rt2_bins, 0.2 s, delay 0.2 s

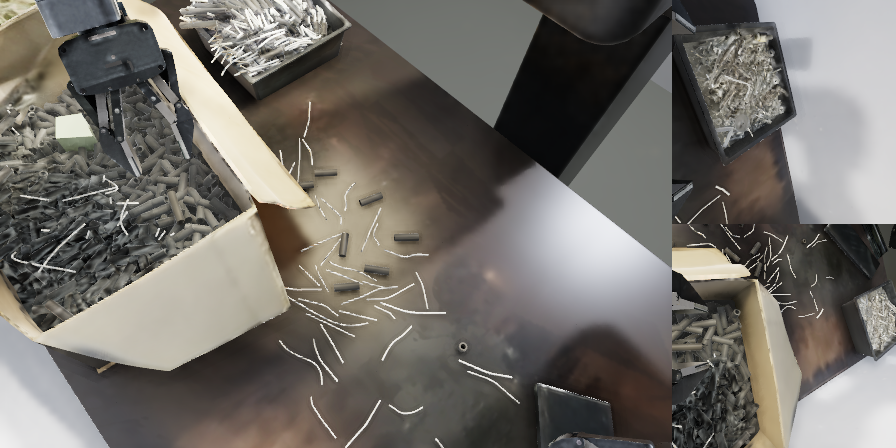R 391 -161 194, 17 55 -82, 95 -30 0, 43. L 359 335 142, 79 -22 -58, -28 -96 -2, 107. Camera 458 180 620, -31 -34 -89, -75 67 0

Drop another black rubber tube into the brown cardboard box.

0 100 143 132 120 131 128 149 128 128 128 128 128 128 0
